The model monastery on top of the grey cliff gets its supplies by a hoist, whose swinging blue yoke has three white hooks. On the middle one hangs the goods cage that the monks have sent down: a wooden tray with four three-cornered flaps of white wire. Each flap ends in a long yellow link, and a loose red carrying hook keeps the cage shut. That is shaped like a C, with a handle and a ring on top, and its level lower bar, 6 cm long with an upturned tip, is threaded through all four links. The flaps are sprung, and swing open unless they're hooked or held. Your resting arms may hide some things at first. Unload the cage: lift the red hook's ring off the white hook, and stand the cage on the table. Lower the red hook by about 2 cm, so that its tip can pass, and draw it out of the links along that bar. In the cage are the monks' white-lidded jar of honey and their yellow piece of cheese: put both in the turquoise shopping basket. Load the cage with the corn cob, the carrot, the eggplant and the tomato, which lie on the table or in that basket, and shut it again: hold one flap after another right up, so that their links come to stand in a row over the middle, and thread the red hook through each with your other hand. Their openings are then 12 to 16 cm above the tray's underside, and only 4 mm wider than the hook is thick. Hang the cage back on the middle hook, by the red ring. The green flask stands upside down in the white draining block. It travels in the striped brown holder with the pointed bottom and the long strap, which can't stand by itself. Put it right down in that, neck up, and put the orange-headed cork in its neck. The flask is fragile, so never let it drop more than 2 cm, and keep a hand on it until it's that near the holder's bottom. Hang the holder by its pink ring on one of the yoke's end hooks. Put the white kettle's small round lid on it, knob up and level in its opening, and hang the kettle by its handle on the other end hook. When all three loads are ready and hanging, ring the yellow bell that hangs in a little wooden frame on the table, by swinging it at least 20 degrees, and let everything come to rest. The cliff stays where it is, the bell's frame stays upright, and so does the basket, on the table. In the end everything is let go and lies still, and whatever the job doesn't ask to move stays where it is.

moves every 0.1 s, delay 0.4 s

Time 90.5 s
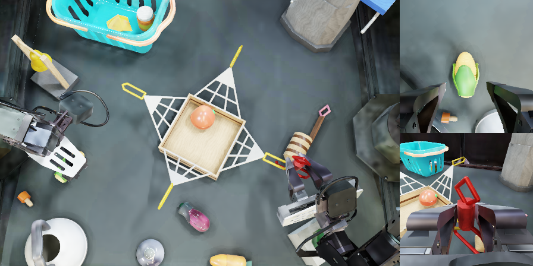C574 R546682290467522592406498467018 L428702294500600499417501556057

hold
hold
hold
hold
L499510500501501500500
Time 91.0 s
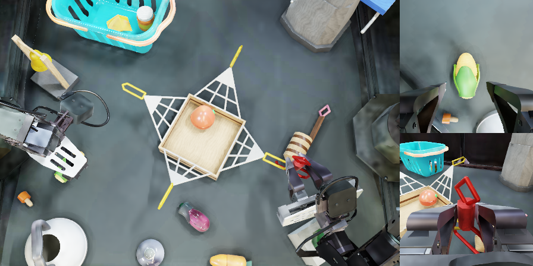C574 R546682290467522592406498467018 L428703294499600500417499556057

L498518501501502501500
L497519501
L495519502
L495518502
L495514502
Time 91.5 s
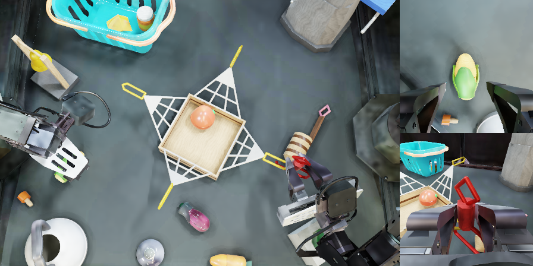C574 R546682290467522592406498467018 L429705294499600501418499557057

L495512502
L494511502
L495511502
L494510502
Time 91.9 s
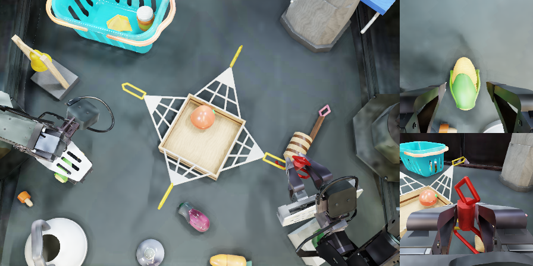C574 R546682290467522592406498467018 L429710294499600501418499557057

L495507502
L495504502
L495503502500500501460
L495503502500500501460
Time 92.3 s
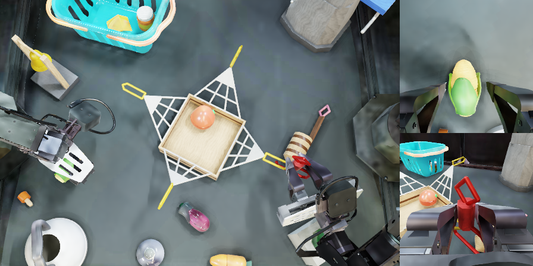C574 R546682290467522592406498467018 L429713294499600501418499557057

L494503502501500501460
L494503502501500501460
L494503502500500501460
L494503502500500501460
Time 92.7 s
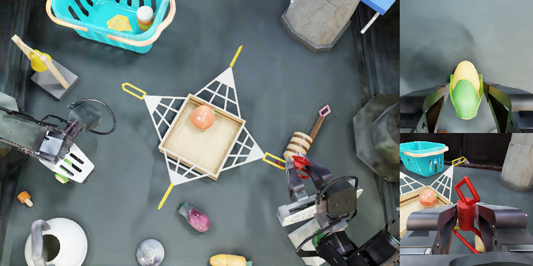C574 R546682290467522592406498467018 L429713294499600501418499557042

L497500501499499500490
L499498500499498499490
L498498501
L497499501
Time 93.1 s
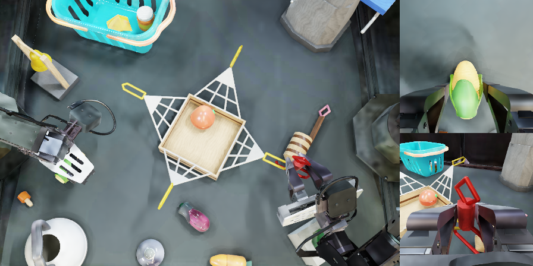C574 R546682290467522592406498467018 L429713294499600501418499558042

L497500501
L497500501
L497500501
L497500501
L497500501
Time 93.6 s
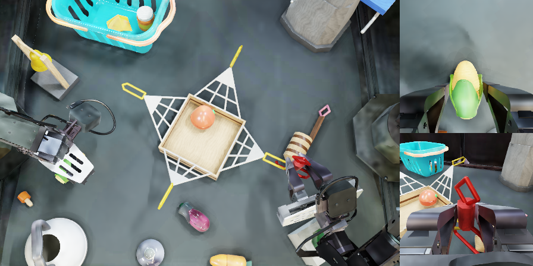C574 R546682290467522592406498467018 L429713294500600501418500558042

L497500501
L497500501
L497500501
L497500501
L497500501
L497500502
L509478504
L520456506499499499490
L532461509499497499490
L538476512499496500490
L540489513500496501490
L541492512500496501490
L541492512500496500490
L541492512500497499490
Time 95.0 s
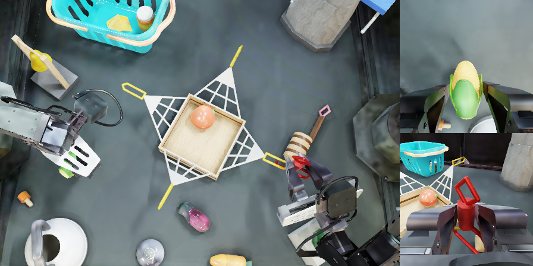C574 R546682290467522592406498467018 L438701296500600500418500557042

L529493510
L528494510500498499490
L534492511500497499490
L540491513500497499490
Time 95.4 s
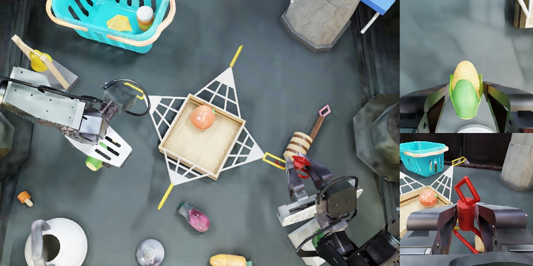C574 R546682290467522592406498467018 L452699299498600500416499554042

L529492511
L529491511500497499490
L534490511499497499490
L540489513499497499490
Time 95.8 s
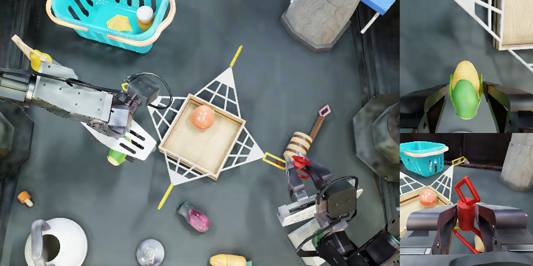C574 R546682290467522592406498467018 L463698301498600500415498552042

L529491512500498498490
L528492511500497498490
L535492512500497498490
L540492514500496499490
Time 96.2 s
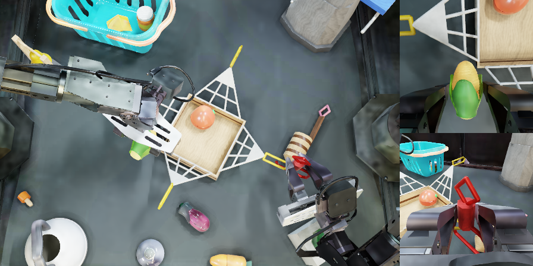C574 R546682290467522592406498467018 L475696304498600500413498550042

L528492513499497499490
L517506510
L510517507
L507522507
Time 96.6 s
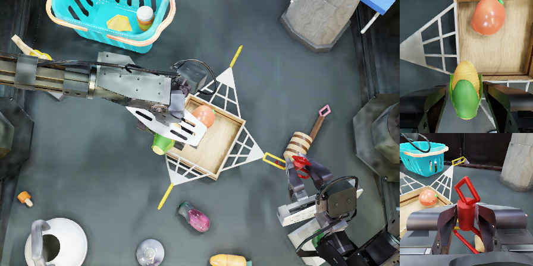C574 R546682290467522592406498467018 L486696306497600500412498548042

L505519506
L502514507
L500511506
L499509506
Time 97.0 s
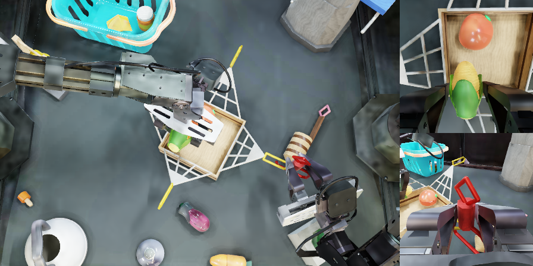C574 R546682290467522592406498467018 L491701308498600500412498547042

L498507506
L498506506500499500490
L498504506
L500496504500499498490
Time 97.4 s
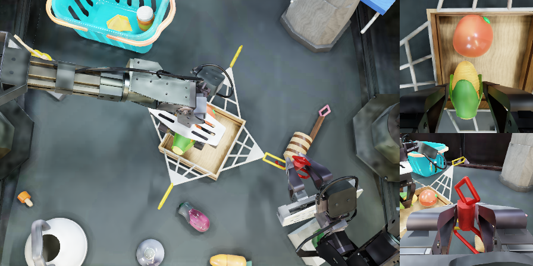C574 R546682290467522592406498467018 L492707308498600500412498547042

L502490502
L502489502
L501490502
L502490503
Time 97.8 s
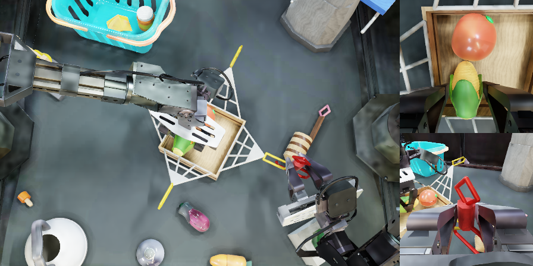C574 R546682290467522592406498467018 L491710308497600500412498547042

L502490502
L503490502
L502490502
L503490502
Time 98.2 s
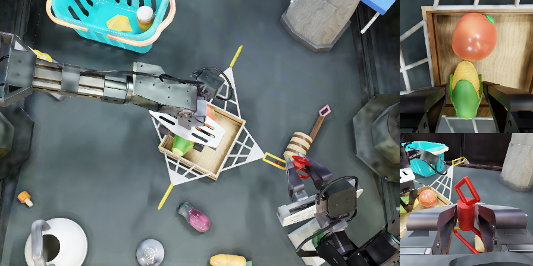C574 R546682290467522592406498467018 L491710308497600500412497547042

L503490502
L503490502500499497490
L503490502500499497490
L503490502500500497490
L502490502
L502490502
L502490503
L502490502500499497514
L502490502500499497510
L503490503500499497508
L502490502
L502490503
L502490503
L502490503
L502490502
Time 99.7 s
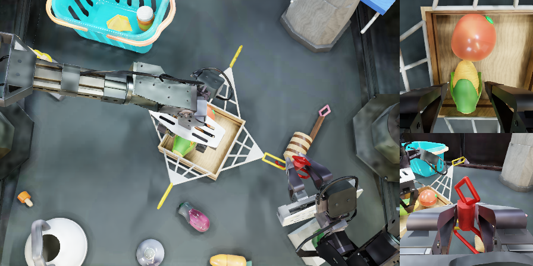C574 R546682290467522592406498467018 L491710308497600500412498547051

L502490502
L502490502
L501490502
L501492502
L500495502
L500496502
L500496501
L500496502
L500497502
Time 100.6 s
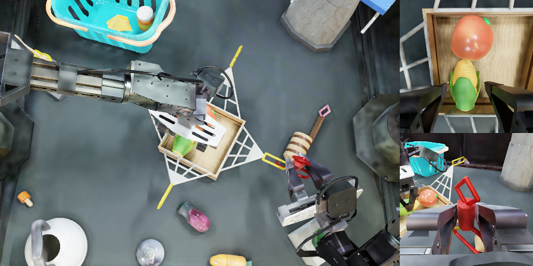C574 R546682290467522592406498467018 L492709308499600500412499547051

L499498502
L500498502
L499499502
L499500502
L499500502
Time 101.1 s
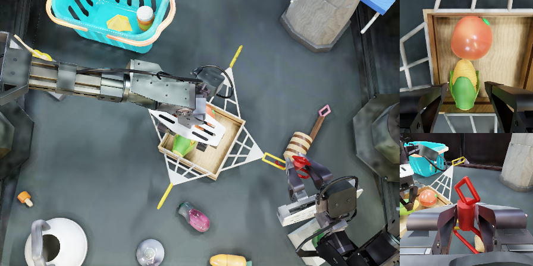C574 R546682290467522592406498467018 L492708308499600500412499547051

L499499502
L499500502
L499499502
hold
L499499502
L499500502
L501476499
L502451495500500499500
L504446491500508497500
L505453486499516495500
L505469481500521496500
L505477477500523496500
L505483474500524496500
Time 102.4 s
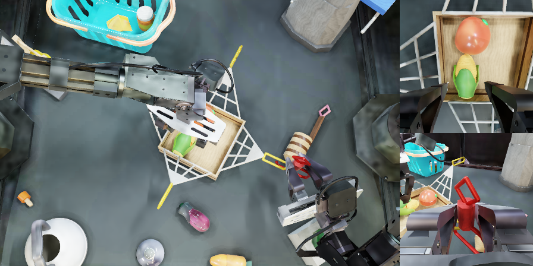C574 R546682290467522592406498467018 L492696308500600500412500548051

L505484474500525496500
L505483475500524496500
L505482475500524496500
L505483474500524495500
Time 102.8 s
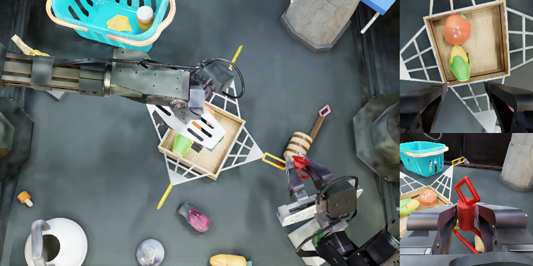C574 R546682290467522592406498467018 L492688303503600500427502569051

L505484475500524495500
L505488474501524496500
L505493474501524497500
L505499474501524499500
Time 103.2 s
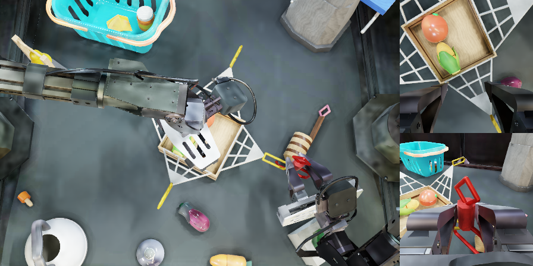C574 R546682290467522592406498467018 L493684296506600499450504586051

L504504475501524500500
L504509474502524501500
L504511474502524501500
L504513473502525502500
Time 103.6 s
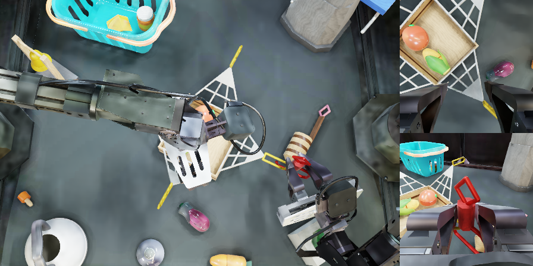C574 R546682290467522592406498467018 L494681289509600498476504597051

L504516474502524502500
L504519475502524503500
L505521475501524503500
L504522475501524503500
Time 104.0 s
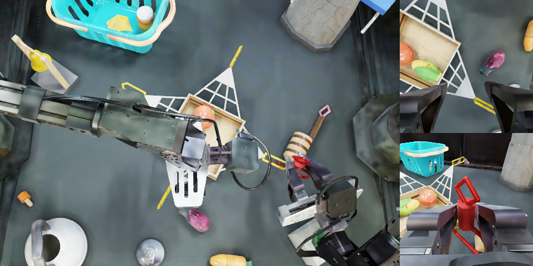C574 R546682290467522592406498467018 L495683282508600498504502600051

L503522474501523503500
L503522473502524503500
L502522473501524503500
L502521476501524503500
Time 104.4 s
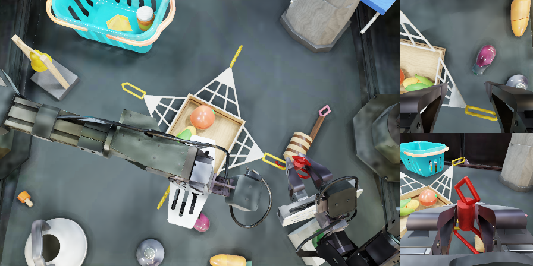C574 R546682290467522592406498467018 L497688276504600498532501595051

L503520479501524503500
L501523483500516502500
L499526487500509502500
L499527491500505502500
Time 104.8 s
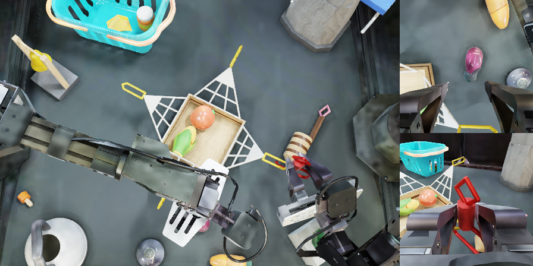C574 R546682290467522592406498467018 L497694269501600499558500582051

L497526492500504502500
L497523493500503502500
L496520493500503502500
L496518493500503502500
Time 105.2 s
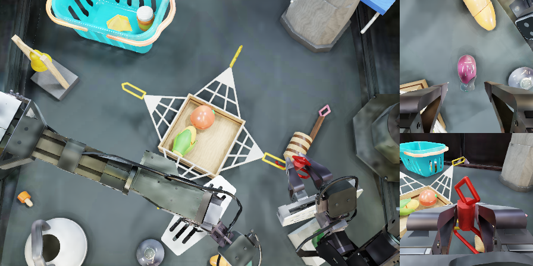C574 R546682290467522592406498467018 L498700266500600500568501574051

L496515493500503502500
L499507496500502501500
L502500498501502499500
L501502499
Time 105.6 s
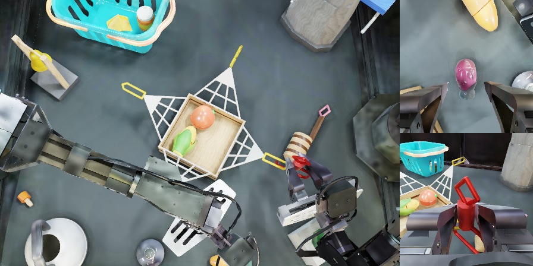C574 R546682290467522592406498467018 L498705265499600500568501573051

L501502497
L500502495
L500501494
L499502495
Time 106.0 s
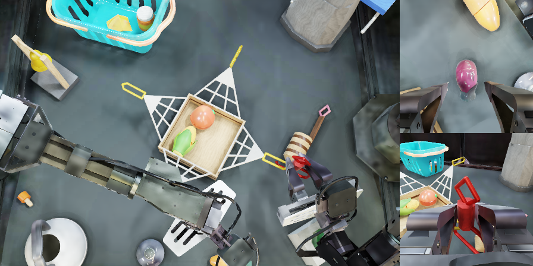C574 R546682290467522592406498467018 L499705266500600501569499573051

L500502495
L499502495
L499502495
L499502495
L500501495
L499502495
L499503496
L499502495
L498513494499502502500
L497521493499502502500
L496527493499502503500
L495524494500502503500
L495522496500502502500
L496520496
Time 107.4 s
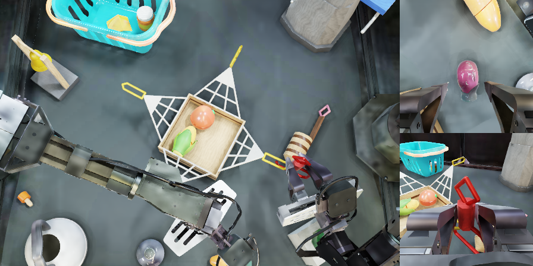C574 R546682290467522592406498467018 L499707265500600500569500572051

L497518497
L497516498
L497512497
L496509498
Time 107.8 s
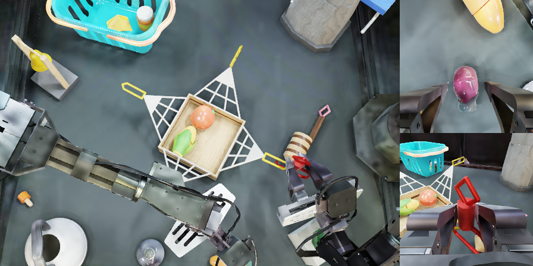C574 R546682290467522592406498467018 L499713265499600500569500572051

L496508497501501502460
L497508497500501502460
L497507497500501502463
L497507497500501502471
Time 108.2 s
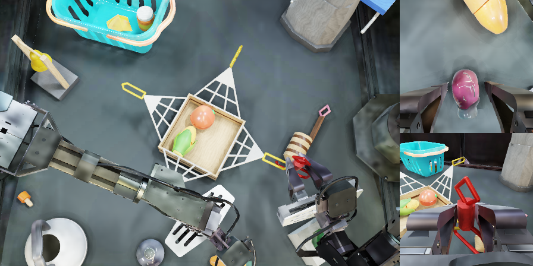C574 R546682290467522592406498467018 L499715265499600500570500572051

L497507497500501502472
L497507497500501502472
L499502498500501501490
L502497499500500499490
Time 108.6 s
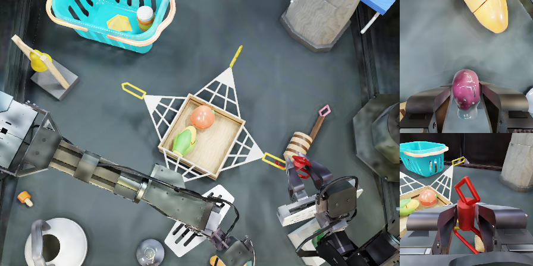C574 R546682290467522592406498467018 L498715265499600500570500572029

L501498499
L500499498
L501499498
L500498498
L500498498
L500498498
L500498498
L500498497
L500498498
L501498498
L501498498
L501498498
hold
L501498499
hold
L501498498
L501499498
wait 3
L501498499
L503474501
L504450503499499498490
L505443504498491498490
L506447506498484497490
L505456511499479499490
L505458513499478499490
L506461517499478499490
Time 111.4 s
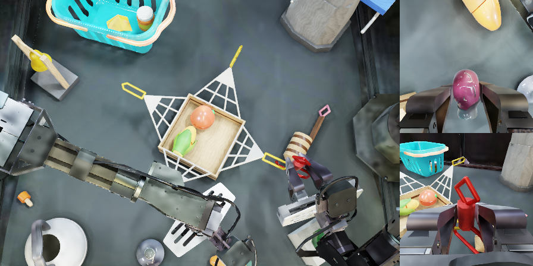C574 R546682290467522592406498467018 L498704265499600501568500573028

L507462520499478498490
L507469522499478498490
L507475523499478499490
L507481523500478499490
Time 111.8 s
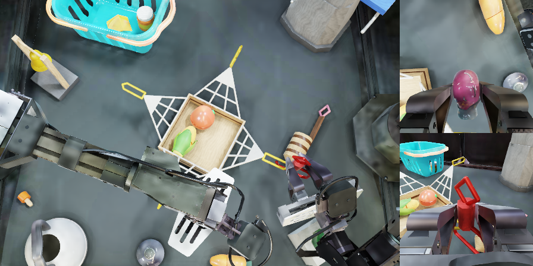C574 R546682290467522592406498467018 L499691268499600500546500589028

L506486522500478499490
L507489523500478499490
L507491525500479498490
L507493527500478498490
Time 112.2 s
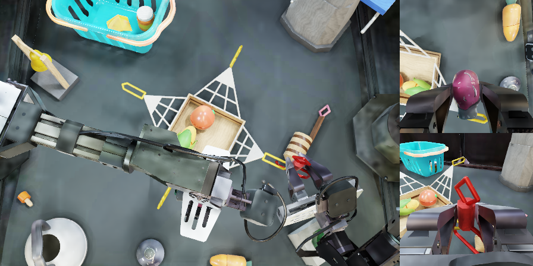C574 R546682290467522592406498467018 L500683274499600500521500598028

L508495528500478498490
L507497529500478499490
L507498529500478499490
L506502528500478500490
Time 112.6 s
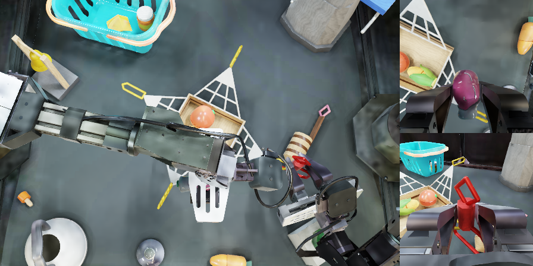C574 R546682290467522592406498467018 L502681281500600500494500600028

L506503526500478500490
L506507524500478500490
L506512523501479501490
L504517524501479502490
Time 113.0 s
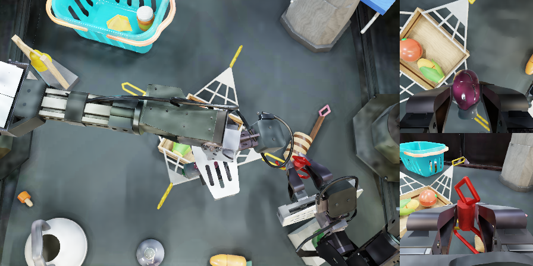C574 R546682290467522592406498467018 L504681289500600500467500594028

L502523526501478504490
L502527525501478504490
L502528523501478503490
L501529519501478502490
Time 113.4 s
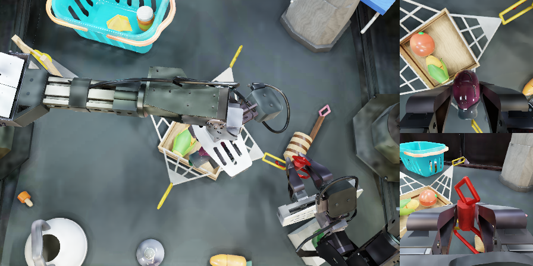C574 R546682290467522592406498467018 L505681296501600500443501582028

L500529516501478502490
L500536514501481502490
L499544514501484503490
L498549510501491503490
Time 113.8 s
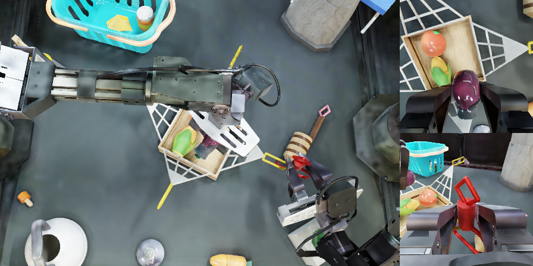C574 R546682290467522592406498467018 L506687302500600500423500564028

L497548509501496503490
L497542507
L496537506
L497527506
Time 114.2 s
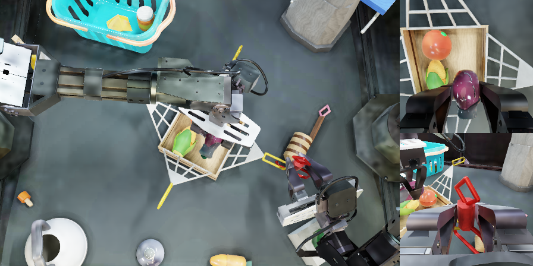C574 R546682290467522592406498467018 L507698305500600500412500548028

L496524506
L496523505
L496523506
L496521506
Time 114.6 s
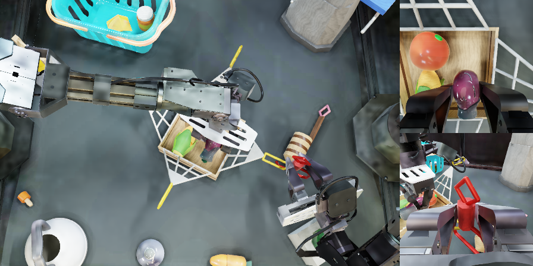C574 R546682290467522592406498467018 L507707305500600500412500547028

L495518506
L497511503500499501490
L498505500500500501490
L498504500
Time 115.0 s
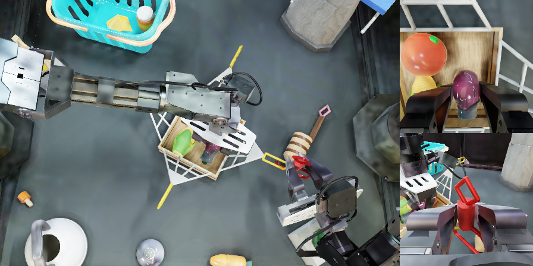C574 R546682290467522592406498467018 L507711305500600500412500547028

L498503500
L499503501
L498504500
L499503500
